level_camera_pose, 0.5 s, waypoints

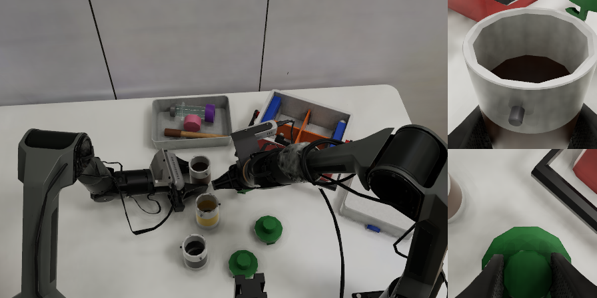R 45 834 537, -14 85 50, 94 -4 33, 28. L -59 901 570, 89 34 29, 31 -1 -95, 50. Camera 919, 0 81 59, 100 0 0
R511708384486585550594496533028 L485725393589534529531499405050

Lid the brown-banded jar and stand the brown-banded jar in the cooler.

R507700384468583546572490569000 L485725393589535529531499405009
